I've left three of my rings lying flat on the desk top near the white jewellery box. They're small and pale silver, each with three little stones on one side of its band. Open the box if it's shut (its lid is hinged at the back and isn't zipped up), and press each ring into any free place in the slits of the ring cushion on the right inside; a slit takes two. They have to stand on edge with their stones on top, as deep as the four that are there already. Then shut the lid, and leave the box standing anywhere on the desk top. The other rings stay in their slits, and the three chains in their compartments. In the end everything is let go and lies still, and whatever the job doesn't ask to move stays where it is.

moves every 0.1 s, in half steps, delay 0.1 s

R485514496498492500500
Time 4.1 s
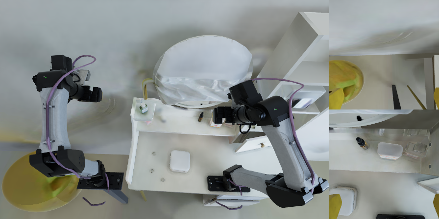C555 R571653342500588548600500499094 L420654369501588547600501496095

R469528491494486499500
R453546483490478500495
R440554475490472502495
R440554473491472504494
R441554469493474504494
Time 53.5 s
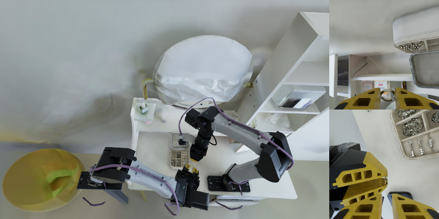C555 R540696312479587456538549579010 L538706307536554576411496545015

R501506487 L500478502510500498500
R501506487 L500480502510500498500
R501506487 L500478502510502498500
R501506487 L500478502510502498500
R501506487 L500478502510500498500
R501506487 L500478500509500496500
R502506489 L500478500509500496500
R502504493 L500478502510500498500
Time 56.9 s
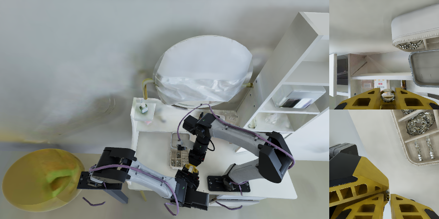C555 R539703308480587455540550577005 L537706307536553577411495545015

L500494502
L500494502
L500494502
R498500500500500500507 L500494502
L500494502
L500494502
L500494502
L500494502
L500494502
L500494502
L500496502
L500496502
L500496502
L500496500
L502496500
L500496500
L500496502
L500498502500500500514
R500500502 L500498500
L500500498500500500512
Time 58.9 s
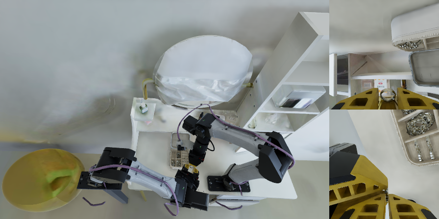C555 R539703308480587455539549578002 L537705307536552577411495545023

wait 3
L501504498
hold
L501504498
L501504498
L494496485
L489486470
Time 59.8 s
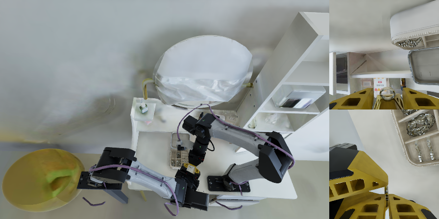C555 R538703308479587455539550578002 L537705307536551578411495545030

L484480461494496491500
L483470457489490482500
R502504508508494498500 L485472471485480471500
R502508516518488498500 L488472482483474463500
R502512533530480497500 L489474490479470458500
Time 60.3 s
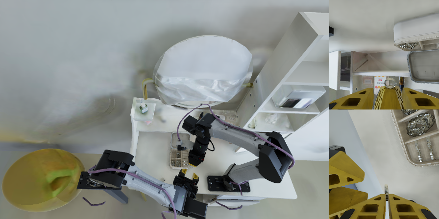C555 R539703308480587455539549578002 L535704300537553577410501543030

R499514546542474496500 L492476492479470456500
R495512557551470498500 L495476489478470454500
R493510563555468497500 L497474488478468452500
R490506568557468496500 L498474490478468450500
R487500573559468498500 L498476492478468450500
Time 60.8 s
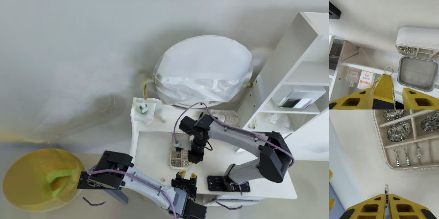C555 R539705314489595472528530591002 L533703299536553577407526525030

R481500575560470500500 L497480495478468450500
R476502572556472501500 L498480492480470451500
R479500559546478501500 L501478494484476461500
R479508542533484502500 L502478493486480466500
R480516529523490503500 L503478495489484472500
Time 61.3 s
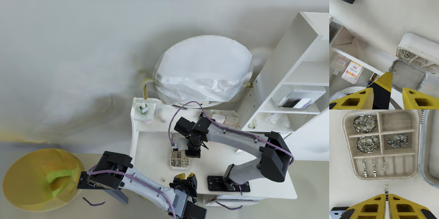C555 R536707323493600496512504599002 L532702298535553577413549507030

R482522521517492502500 L503480495490486476500
R485526516512494499500 L501482496492488477500
R489526513510494500500 L503482495493490479500
R488522511508494500500 L503482495493490481500
R490520511508494500500 L503482497494492483500
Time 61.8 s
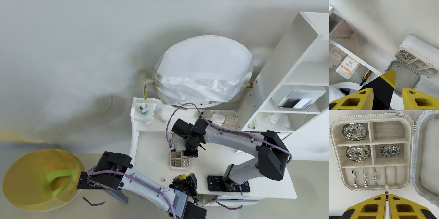C555 R534710325493600502509499600002 L532702297535553577418557498030

R492514508508496500500 L503480495490486474500
R496512507506496501500 L502480493485480464500
R498508507506496501500 L502478491481474457500
R499508506506498501500 L502476491480472453500
R499508506506498499500 L502478493485478463500
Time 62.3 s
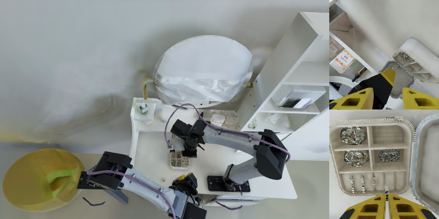C555 R533711326493600502507498600002 L532701297535553577427567487030

R501508506 L501480496490486474500
R501508506 L501482498494492483500
R501506506 L503482497497494486500
R501506506 L503482497497496488500
R501506506506498499500 L503482497498496490500
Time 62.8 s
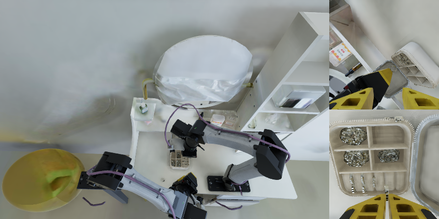C555 R533711326493600502507498600002 L532701296535553577436574479030

R501506506 L503482497498498492500
R501506506 L503482497498498492500
R499506504 L503482497498498492500
R499504502 L503482497498498492500
L503482497498498492500
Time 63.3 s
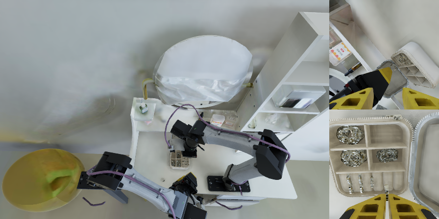C555 R533712326493600504506496600002 L532701296535553577436574479030

L503482497498498492500
L503482497498498492500
L503482497498498492500
L503484497499500494500
L502488500
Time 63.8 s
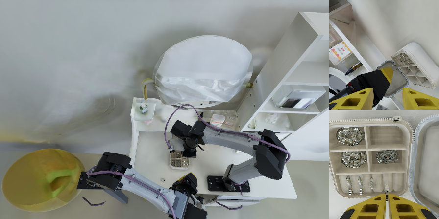C555 R533712326493600504506496600002 L532700296536553577437575478031

L500490500
L500490500
R500510498497498497500 L500490500
R501520496496498493500 L500490500
R503526495494498491500 L500490500
R503526495494498491500 L500490500
R501514498497500495500 L500496500
R502512500497500495500 L500500500
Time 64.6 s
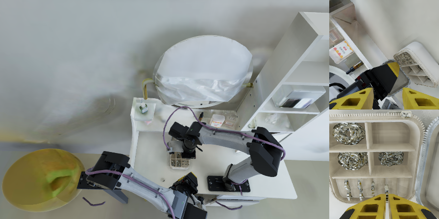C555 R533716326498600502505499600002 L532699296537553577439576477031

R504512499497500495500
R504512499497500495500
R504514499496500493500
R506514499496500493500
R505514497496500493500
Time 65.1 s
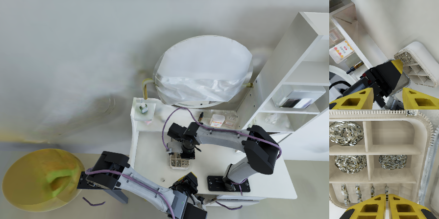C555 R533718325500600500504500600002 L532699296537552577439576478031

R503510497497500495500
R503508497
R503508497
R503508497
R504508499
R504508499
R503508497
R504508499
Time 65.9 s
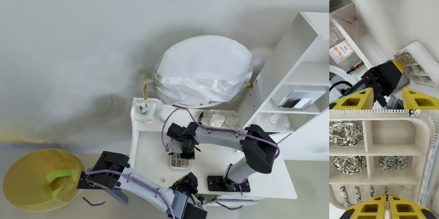C555 R533718325502600499504501600002 L532699296537552577439576478031

R503508497
R504508499
R504508499
R504508499
R504508499
R502500500500502500500 L493508506494498501500
R499490502500502502500 L488514511486494501500
R498490500500502502514 L475524516474490502500
R499492502500502502506 L467530518461486499500
R499486502503502503500 L460532522450480498500
R497480503504502507500 L459534516441478496500
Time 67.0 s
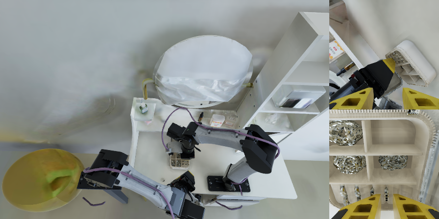C555 R534718325502600499504500600009 L529702298533559573438572470031

R495472505507502511500 L458538506439478496500
R493462506510502514500 L456542498437478497500
R492448508513502519500 L459540491437478495500
R489442507514502523500 L458538488435478495500
R506428501506506517500 L460532481437478495500
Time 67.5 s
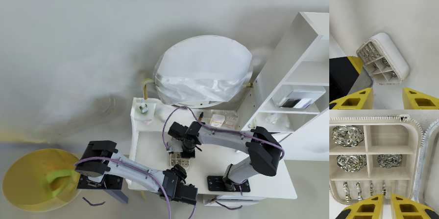C555 R532714326496600503504497600007 L520707302525579556445559441031

R523416492498510509500 L463528476439478494500
R527424491493510504500 L475522475452484495500
R544430485484518502500 L475520473452484495500
R566442476473524500500 L474518471449482494500
R564454474473522500500 L475514475455484494500
